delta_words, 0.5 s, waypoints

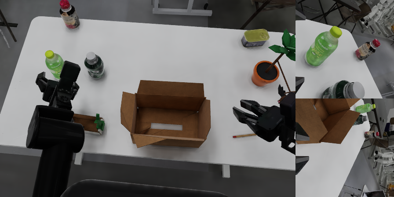R 278 686 260, -58 50 64, 74 0 67, 28. L -310 759 397, -29 54 79, 84 54 -5, 92. Camera 896, 0 92 39, 100 0 0

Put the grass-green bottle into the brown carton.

R tipaway 0 close 1 L left 11 down 37 away 20 tipaway 24 ccw 18 tipright 29 open 8
